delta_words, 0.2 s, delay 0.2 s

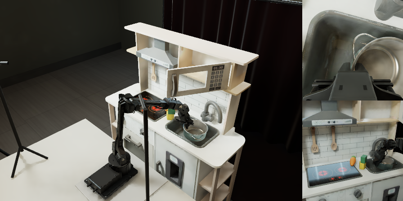R 166 801 1040, 29 93 23, 83 -12 -54, 8. Camera 870, -1 53 85, 100 1 0

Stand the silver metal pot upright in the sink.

R right 1 down 27 near 3 cw 1 tipleft 1 close 8
